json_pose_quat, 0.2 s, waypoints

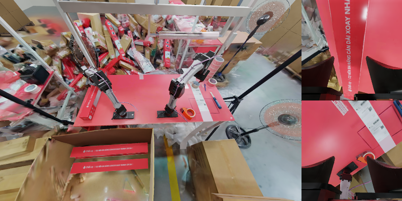R 181 -432 325, 38 -33 -86, -65 -76 0, 87. L 302 541 109, 33 23 -92, -4 -97 -26, 86. Camera -415 1 902, 55 -6 -83, -5 -100 3
{"right": {"position": [0.181, -0.432, 0.325], "rotation": [0.089, 0.904, -0.338, 0.245], "gripper": 0.087}, "left": {"position": [0.302, 0.541, 0.109], "rotation": [0.125, -0.978, 0.042, -0.162], "gripper": 0.086}}

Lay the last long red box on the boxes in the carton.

{"right": {"position": [0.182, -0.433, 0.325], "rotation": [0.090, 0.904, -0.338, 0.244]}, "left": {"position": [0.303, 0.540, 0.107], "rotation": [0.133, -0.975, 0.041, -0.171], "gripper": 0.087}}
